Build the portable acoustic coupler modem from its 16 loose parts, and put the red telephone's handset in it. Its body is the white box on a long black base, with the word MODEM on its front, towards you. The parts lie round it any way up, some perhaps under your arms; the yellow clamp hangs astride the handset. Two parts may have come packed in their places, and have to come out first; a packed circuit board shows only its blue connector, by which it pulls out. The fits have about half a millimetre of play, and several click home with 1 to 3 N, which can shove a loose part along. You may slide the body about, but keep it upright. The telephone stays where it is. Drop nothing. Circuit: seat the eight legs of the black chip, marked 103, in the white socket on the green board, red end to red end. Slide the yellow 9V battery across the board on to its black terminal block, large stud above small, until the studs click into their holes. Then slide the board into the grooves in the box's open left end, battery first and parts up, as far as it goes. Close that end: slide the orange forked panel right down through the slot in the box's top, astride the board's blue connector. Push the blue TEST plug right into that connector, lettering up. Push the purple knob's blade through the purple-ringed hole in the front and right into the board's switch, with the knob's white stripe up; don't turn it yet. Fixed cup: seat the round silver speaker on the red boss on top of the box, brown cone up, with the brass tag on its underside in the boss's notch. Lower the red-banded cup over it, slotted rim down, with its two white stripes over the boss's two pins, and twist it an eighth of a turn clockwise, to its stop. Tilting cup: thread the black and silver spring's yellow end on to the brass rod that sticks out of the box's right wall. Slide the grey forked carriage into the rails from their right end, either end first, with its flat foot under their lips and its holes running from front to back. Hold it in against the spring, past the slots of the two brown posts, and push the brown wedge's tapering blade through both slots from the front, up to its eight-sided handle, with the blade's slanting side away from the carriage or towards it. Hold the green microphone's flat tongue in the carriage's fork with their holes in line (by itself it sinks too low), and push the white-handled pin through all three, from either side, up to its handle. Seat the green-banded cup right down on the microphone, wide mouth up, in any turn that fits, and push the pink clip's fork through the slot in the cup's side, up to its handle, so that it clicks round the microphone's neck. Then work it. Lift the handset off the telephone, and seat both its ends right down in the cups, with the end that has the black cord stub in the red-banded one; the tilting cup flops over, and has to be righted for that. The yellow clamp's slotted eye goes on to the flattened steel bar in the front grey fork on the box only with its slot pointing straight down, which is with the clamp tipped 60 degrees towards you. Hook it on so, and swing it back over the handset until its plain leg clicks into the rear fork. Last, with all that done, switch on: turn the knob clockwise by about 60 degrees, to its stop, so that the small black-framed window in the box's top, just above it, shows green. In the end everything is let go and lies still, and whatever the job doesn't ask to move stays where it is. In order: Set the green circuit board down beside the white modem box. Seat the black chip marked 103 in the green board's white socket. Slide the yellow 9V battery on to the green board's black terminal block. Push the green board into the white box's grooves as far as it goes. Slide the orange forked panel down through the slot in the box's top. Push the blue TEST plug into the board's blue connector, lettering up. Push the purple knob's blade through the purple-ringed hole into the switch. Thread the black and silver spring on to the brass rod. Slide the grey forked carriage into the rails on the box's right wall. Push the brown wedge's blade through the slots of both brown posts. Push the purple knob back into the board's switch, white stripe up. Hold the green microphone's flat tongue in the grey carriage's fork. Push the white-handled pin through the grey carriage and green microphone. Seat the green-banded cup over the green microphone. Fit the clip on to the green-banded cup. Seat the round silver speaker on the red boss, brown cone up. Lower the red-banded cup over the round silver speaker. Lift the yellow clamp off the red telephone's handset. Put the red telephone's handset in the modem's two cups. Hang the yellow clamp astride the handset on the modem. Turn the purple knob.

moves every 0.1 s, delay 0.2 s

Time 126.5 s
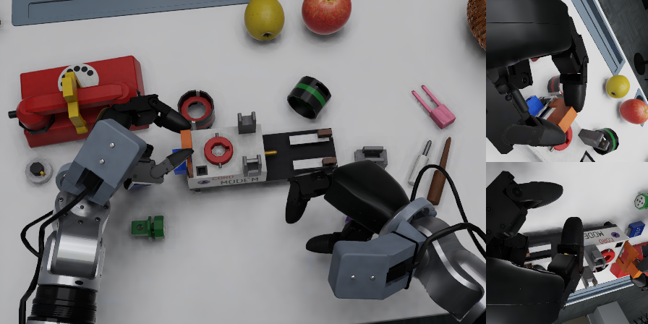C571 R511677293440576477444480580027e571644249 L482667320594534508510494401023e451652249

L499503499
L499503499
L499503499
hold
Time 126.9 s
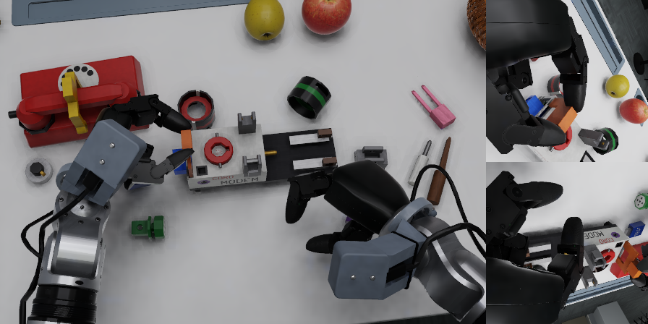C571 R511677293440576477444480580027e571644249 L482668320594534508510494401023e451652249

hold
L500504500
L500507500500500499490
L500510500
L500510500
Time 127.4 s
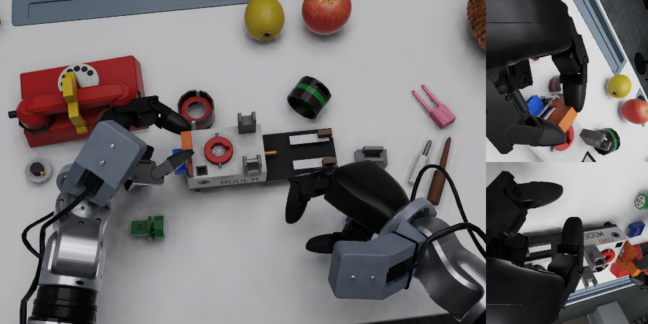C571 R511677293440576477444480580027e571644249 L482669320594533508511493401023e452652249

L501509500
L501509500
L501509500
L501509500
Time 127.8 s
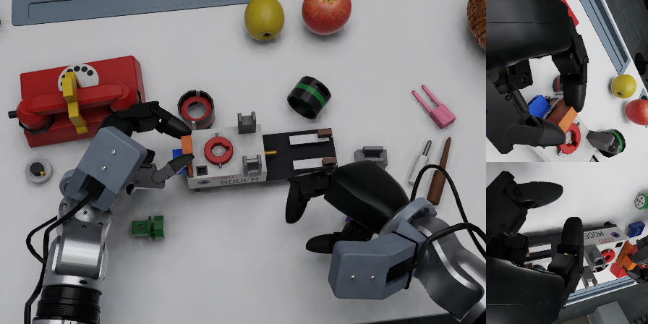C571 R511677293440576477444480580027e571644249 L482673320594533508511494401023e453653250

L501506500500501499490
L500505500
L500503500
L500503500
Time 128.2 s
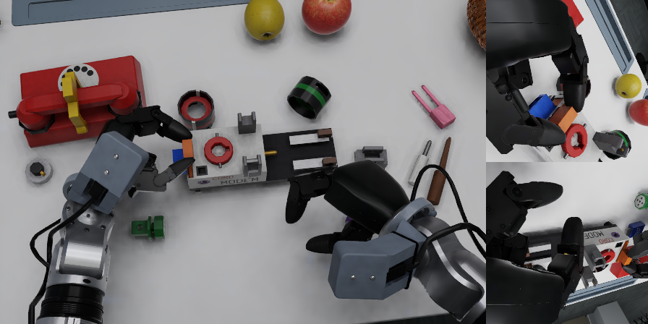C571 R511677293440576477444480580027e571644249 L482675320594532508511494401023e453653250

L500503499499500500490
L500504499
L500505499
L500505499
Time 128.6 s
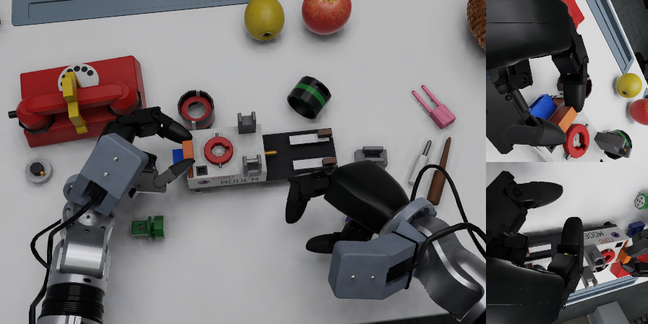C571 R511677293440576477444480580027e571644249 L481675320594532508511494401023e453653250

L500505499
L500505499
L500505499
L500504499
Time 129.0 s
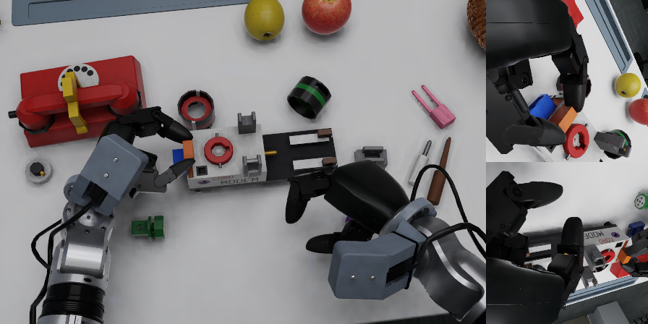C571 R511677293440576477444480580027e571644249 L482675320595532508510495401023e454653250

L500504499
L500504499
L500504499
L500504499
L499504499
L500504499
L500504499
L500504499
L500502499499500500520
L501500500500500500520
